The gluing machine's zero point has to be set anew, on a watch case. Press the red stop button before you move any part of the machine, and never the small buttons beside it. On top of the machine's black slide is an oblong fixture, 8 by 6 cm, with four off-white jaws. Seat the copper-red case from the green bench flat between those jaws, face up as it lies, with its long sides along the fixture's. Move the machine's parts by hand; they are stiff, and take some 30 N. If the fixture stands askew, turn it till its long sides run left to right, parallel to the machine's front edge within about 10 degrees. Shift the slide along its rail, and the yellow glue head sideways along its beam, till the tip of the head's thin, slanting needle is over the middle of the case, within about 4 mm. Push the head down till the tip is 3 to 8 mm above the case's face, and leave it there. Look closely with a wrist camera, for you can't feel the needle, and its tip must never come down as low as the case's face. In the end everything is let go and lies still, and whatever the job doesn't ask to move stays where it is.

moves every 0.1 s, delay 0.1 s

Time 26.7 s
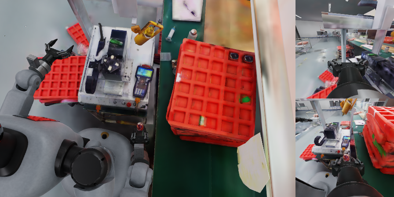C575 R492752279499567575600503499035e478658151 L391736395538528588592495462102e332729243

R484484536502491500490
R489488526502494499490
R489488526502494499490
R485488529500493500490
R483483536501492500490
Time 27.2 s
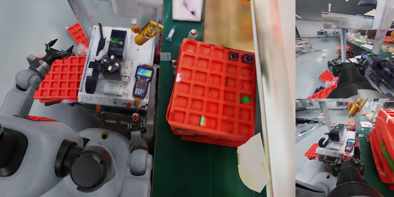C575 R487748290491567574599503510035e488666155 L391736395538528588592495462102e332729243

R488487526502494499490
R489487525501495499490
R486488528499494499490e543519528
R484482536501492499490e553520538
R488488524500494499490
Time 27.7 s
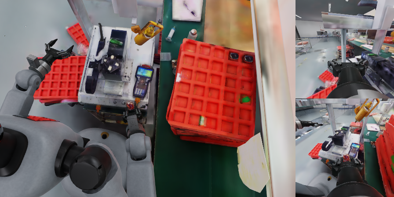C575 R480742304483567572598503519035e505677166 L391736395538528588592495462102e332729243

R489487525500495499490
R485486529499494499490e556499549
R485482535501492498490e571482565
R491489523500493498490
R492491523500494498490
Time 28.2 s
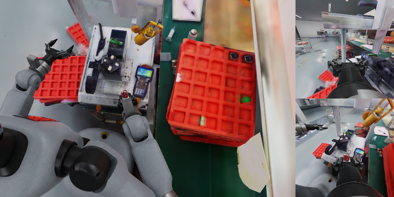C575 R473736317477569569596503529035e529679188 L391736395538528588592495462102e332729243

R488489528499494499490e540481560
R488485533499493498490e540475568
R496489524500495497490
R494489526500495497490
R488490530499494499490e516486554
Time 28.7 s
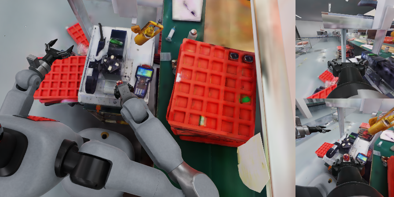C575 R466731329470571563592504539035e545672215 L391736395538528588592495462102e332729243

R489486538500493498490e516480562
R494489531500495497490e511480549
R492492534500496497490e508482552
R490494536500496498490
R490495532500496498490
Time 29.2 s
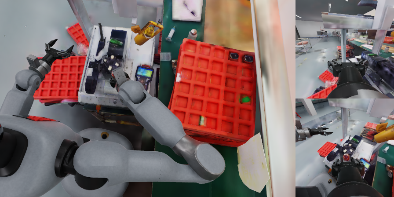C575 R461729342466573559589503546035e549666236 L391736395538528588592495462102e332729243

R495497519
R496499516500498499490
R495501515
R495500516500498500490
R496500512
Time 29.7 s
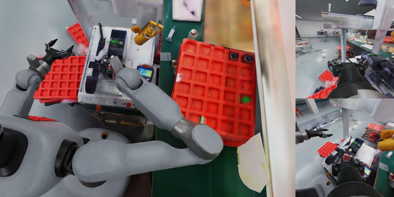C575 R457729351464574557586503550035e549664250 L391736395538528588592495462102e332729243

R498500511e499488515
R497500509500499499490e499485515
R499499509
R498498509
R497499508500499500490
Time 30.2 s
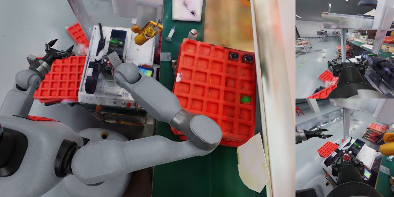C575 R455729355464575556586502552035e548660257 L391736395538528588592495462102e332729243

R498499507e499484511
R500498505e500483507
R502497503
R501498502
R500498501
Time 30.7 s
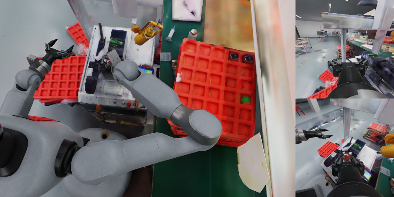C575 R455730357464575555585502553035e548657260 L391736395538528588592495462102e332729243

R500498502
hold
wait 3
R498505505
R496508509
R496509507
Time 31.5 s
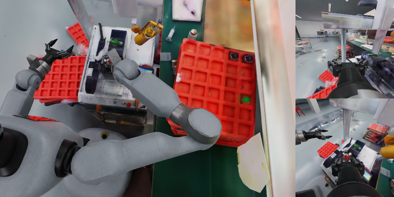C575 R454730359464574556585502552035e547656261 L391736395538528588592495462102e332729243

R498510504e497489512
R499510503e497485512
R500508503
R500505502
R500506500
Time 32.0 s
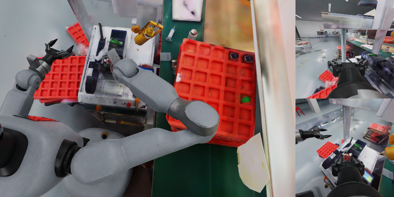C575 R453734361463575556585502553035e546654266 L391736395538528588592495462102e332729243

R500508499e498490506
R500507499e498487507
R502504499
R501505499
R500504498
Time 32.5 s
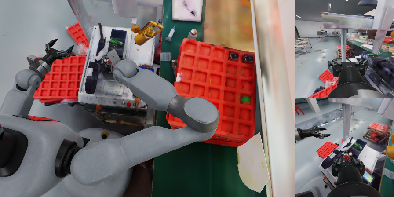C575 R453736361464575556585502552035e545651268 L391736395538528588592495462102e332729243

R500503499e499495502
R500502499e499495502
hold
hold
hold
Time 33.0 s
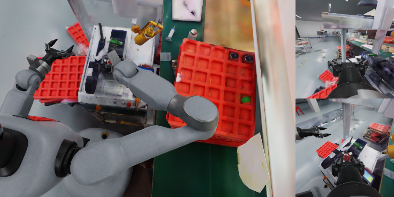C575 R453737361464575556585502552035e545650269 L391736395538528588592495462102e332729243

hold
R500501499500500500540
R500501499500500500540
R500500500500500500540
R500500500500500500524
R500500500500500500510
hold
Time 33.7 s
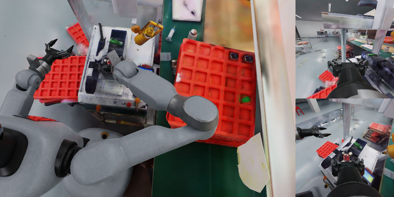C575 R453737361464575556585502552080e545650269 L391736395538528588592495462102e332729243

hold
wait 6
R499505502
R498508503
R498510503
R499506502
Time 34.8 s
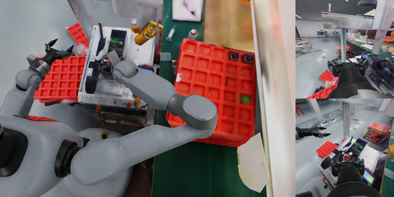C575 R453738362464574556585502552082e545650270 L391736395538528588592495462102e332729243

R499505502e497493507
R499506502e496492509
R500506504
R499507504
R499504503
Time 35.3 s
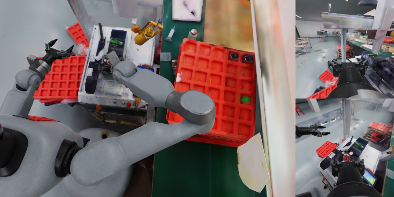C575 R452741363463575556585502553082e543649273 L391736395538528588592495462102e332729243

R500503500
hold
hold
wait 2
R500500500500499500460
R500500500500499500460
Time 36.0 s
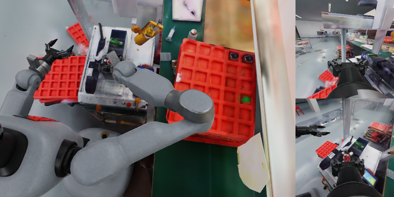C575 R452742363463575556585502553077e543649274 L391736395538528588592495462102e332729243

R501500500500500500460
R500500500500500500460
R500500500500500500460
R500500500500500500460
hold
